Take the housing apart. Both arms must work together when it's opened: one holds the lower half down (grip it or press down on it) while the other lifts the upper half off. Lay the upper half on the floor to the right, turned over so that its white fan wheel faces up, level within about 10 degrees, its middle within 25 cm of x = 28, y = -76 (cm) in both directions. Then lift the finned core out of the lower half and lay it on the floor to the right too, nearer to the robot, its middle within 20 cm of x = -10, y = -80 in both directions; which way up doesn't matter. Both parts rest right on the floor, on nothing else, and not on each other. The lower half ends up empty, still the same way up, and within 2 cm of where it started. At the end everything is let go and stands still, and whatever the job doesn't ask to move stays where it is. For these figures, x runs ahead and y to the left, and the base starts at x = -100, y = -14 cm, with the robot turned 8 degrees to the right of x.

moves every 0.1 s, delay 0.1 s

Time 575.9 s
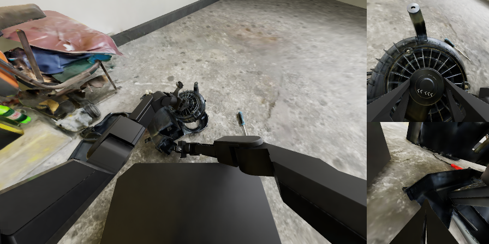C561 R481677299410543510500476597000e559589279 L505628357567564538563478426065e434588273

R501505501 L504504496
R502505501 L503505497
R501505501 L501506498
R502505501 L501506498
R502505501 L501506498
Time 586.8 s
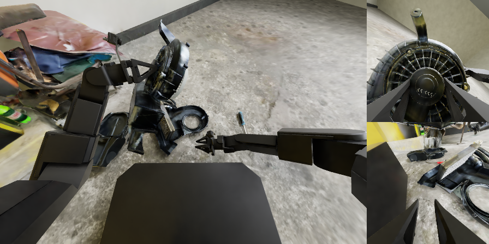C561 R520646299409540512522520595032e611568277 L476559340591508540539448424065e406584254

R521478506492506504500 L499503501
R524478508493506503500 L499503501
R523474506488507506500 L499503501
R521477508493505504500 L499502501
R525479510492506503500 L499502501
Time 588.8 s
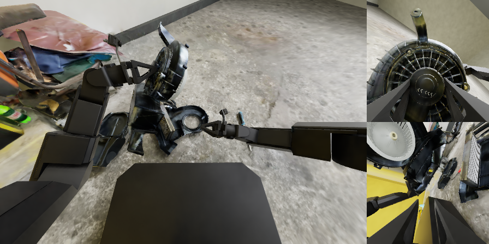C561 R521610309402495517499598521032e616564275 L476559340591509541539447425065e406585254

R474483502487500513500
R474482501487500514500
R476475503483505520500e484584405
R476473504482505520500e466575415
R478466510484506521500e456561432
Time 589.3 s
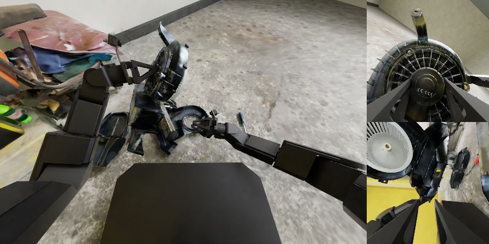C560 R510607312403485518485599498032e610581262 L475560343591509540538447424065e405585257

R489472509493506514500
R491480505495504510500
R491487503492502508500e475518478
R488482504492503511500e467522475
R488487498496501508500
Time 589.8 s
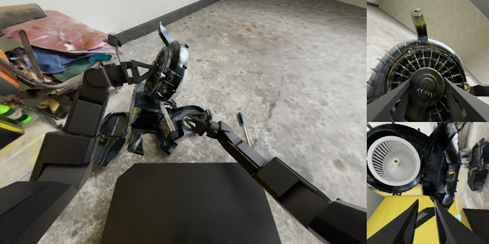C560 R503599316409471529465592481032e596598243 L475560343591509540538447424065e405585257

R494491499497501505500
R498491503497501504500e482510486
R496490502496501505500e476512483
R492488501496503507500
R494490499497502506500
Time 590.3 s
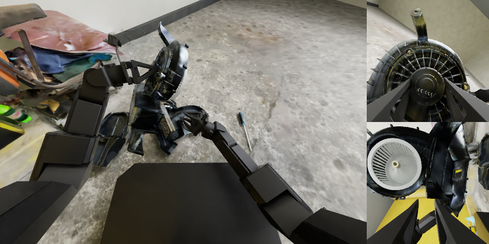C560 R499596316411466532458587474032e585604237 L475560343591509540538447424065e405585257

R496492501497501505500
R496493501497501504500e474509484
R497494500499501503500e476509484
R501491501500503504500
R502496498
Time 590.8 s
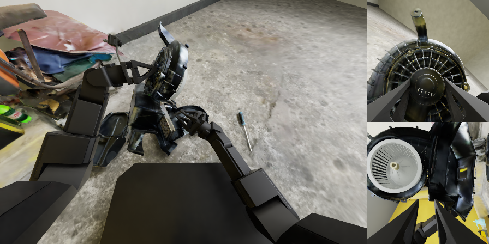C560 R496594317414463535453583471032e577606233 L475560343591509540538447424065e405585257

R503497499
R503498499
R503498499
R502499499
hold
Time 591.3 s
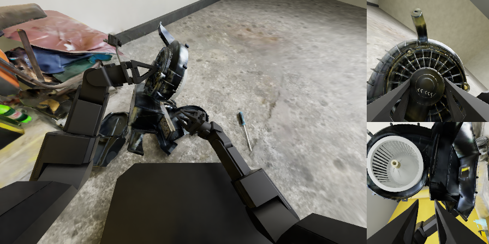C560 R496592316414462534452583471032e577606232 L475560343591509540538447424065e405585257

hold
R501502499
R501502499
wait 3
R489498500498502502500
R481496500496504502500
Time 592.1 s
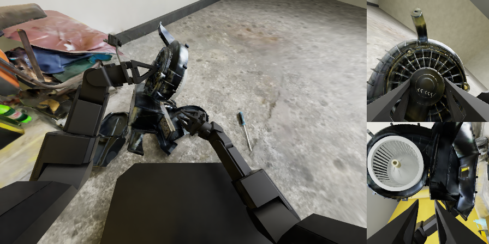C560 R497593316414463535452583471032e576606232 L475560343591509540538447424065e405585257

R477494498496503503500e463508485
R481492496499500503500e462507485
R489490502499503505500
R491495503499504502500
R490497502499503501500e478502492
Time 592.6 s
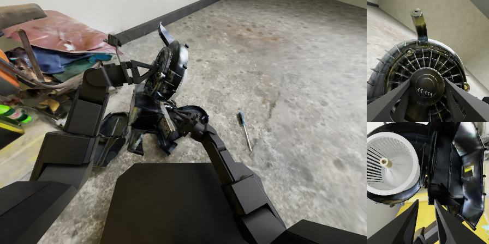C560 R489591316416463540449580468032e565608227 L475560343591509540538447424065e405585257

R488496500499502502500e475502491
R491493502499502503500
R492496501499502501500
R492497501
R490495500499501502500
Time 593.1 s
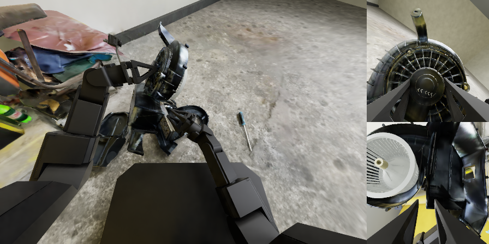C560 R486591316418463544448579468032e560609225 L475560343591509540538447424065e405585257

R492496500
R495497500
R496498500
R496498500
R497499500
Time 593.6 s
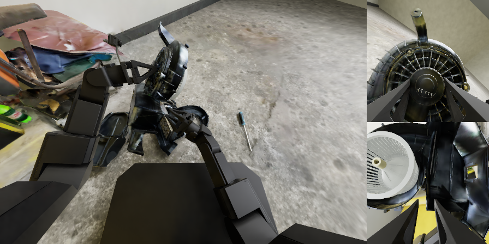C560 R485590316419463545446578468032e558609224 L475560343591509540538447424065e405585257

hold
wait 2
R497499500
R494498501
R493497502
R492496502501499501500
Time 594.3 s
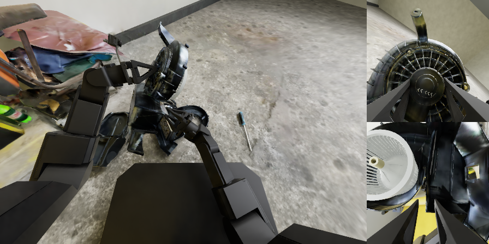C560 R483589316419463546446578468032e556609224 L475560343591509540538447424065e405585257

R492496502
R492498502
R492498502500498500485
R492497503500498500485
R492496505501499500492
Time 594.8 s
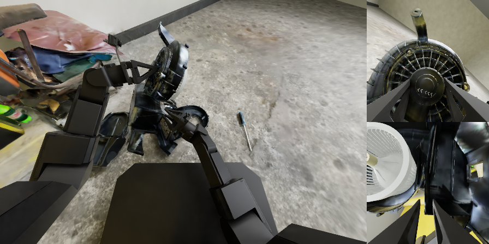C560 R481588316419462545445577467020e554609225 L475560343591509540538447424065e405585257

R491495507
R490496506501498500500
R493499505
R493499506
R492499507
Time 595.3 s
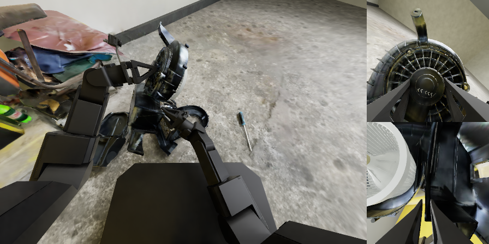C560 R478586317419461544445577467016e553609227 L475560343591509540538447424065e405585257

R491498508
R491498508
R492499507
R491499507
R491499507
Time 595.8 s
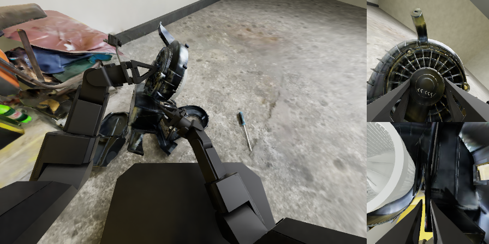C560 R476585319419461544445577467016e551608229 L475560343591509540538447424065e405585257

R491498508
R491498508e502500514
R492498507e502500514
R495500504
R499503504
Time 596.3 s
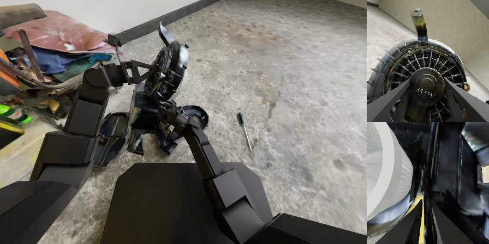C560 R472583321419461543446577467016e549608233 L475560343591509540538447424065e405585257

R499503504
R500503504
R500502504
R500501502
hold
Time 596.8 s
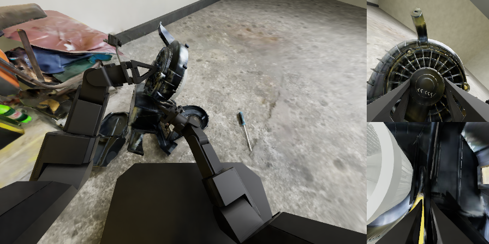C560 R472584322419461543446577467016e549608233 L475560343591509540538447424065e405585257

R500502500
R500502501
hold
hold
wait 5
R501501500500500500484
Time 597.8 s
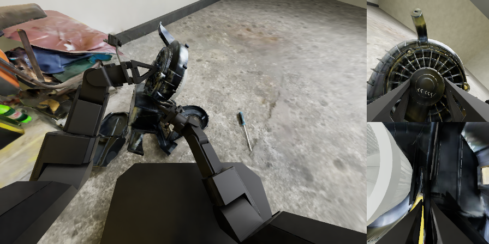C560 R471584322418461543446577467016e549608234 L475560343591509540538447424065e405585257

R500501500500500500484
R499502499499500500495
R500502500499500500494
R500502499500500500494
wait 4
B502495506
B504491511
B505486516
B507483519
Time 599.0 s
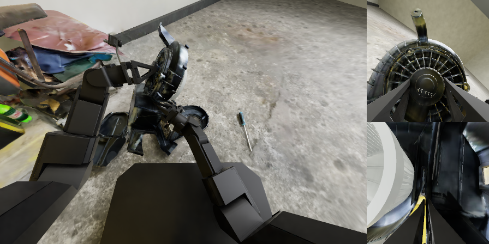C560 R472583322419461543445577467006e550608234 L475560342591509540538447424065e405585256

B508481520
B508481520
B508481520
B508481520
B508481520
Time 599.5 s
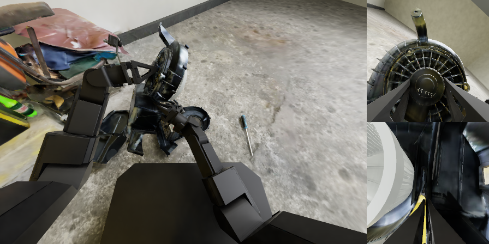C560 R471584319418461541446577466006e550609233 L474561340591509541540447425065e406587253

B508481520
B508481520
B508481520
B508481520
B508481520
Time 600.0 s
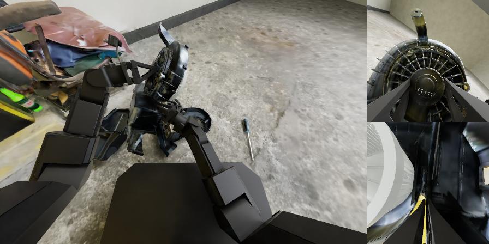C559 R472579324418461542445577467006e551604236 L476556344591509541539447425065e406581258

B508481520
B508481520
B508481520
B508481520
B508481520
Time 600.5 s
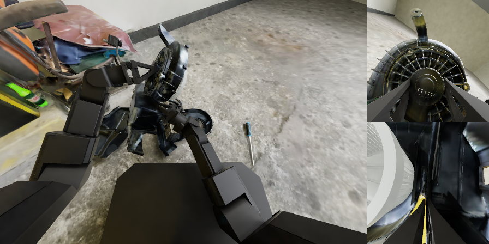C560 R473586320419461543445577467006e550611233 L476563341591509540538447424065e406588255

B508481520
B508481520
B508482520
B508482521
B508481520
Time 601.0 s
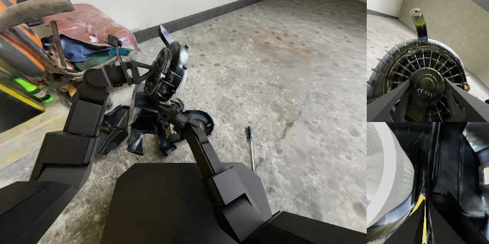C560 R469585320418461542446577466006e548610233 L473562340591509541539447425065e403587254

B508481521
B508481520
B508481520
B508481520
B508481520
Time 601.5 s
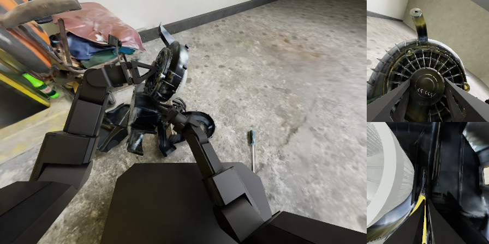C560 R470584320418461542446577466006e549609233 L474561341591509541539447425065e404586254

B508481520
B508481520
B508481520
B508481520
B508481520
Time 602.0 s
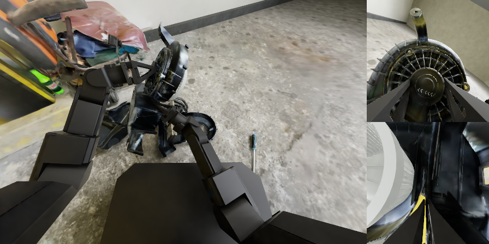C560 R469585320418461542446577466006e548610233 L473562340591509541539447425065e404587254

B508481520
B508481521
B508481521
B508481520
B508481520
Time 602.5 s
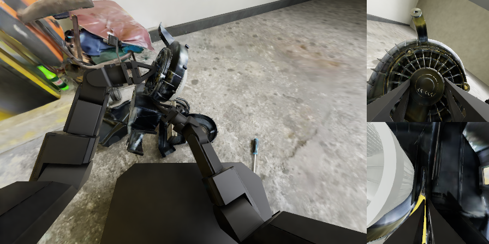C559 R471585322418460541446577466006e551610236 L474562342590509542540447425065e406587255

B508481520
B508481520
B508481520
B508481520
B508481520
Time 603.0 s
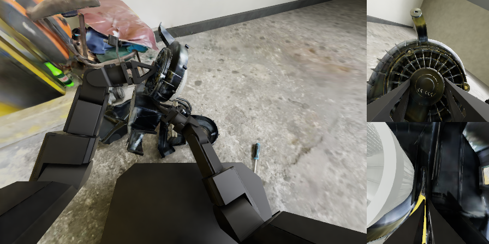C560 R476582317418460542445577467006e554607230 L479559338591509541539447425065e410584251

B508481520
B508481520
B508481520
B508480520
B506485515
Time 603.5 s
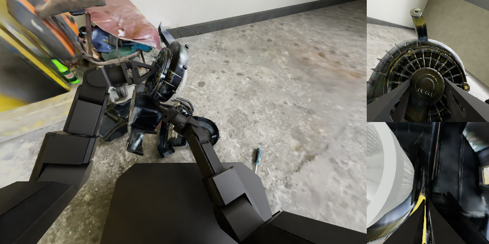C560 R473587319419460543445577467006e551612232 L476564340591509540539447424065e407589254

B504490509
B502494505
hold
hold
hold
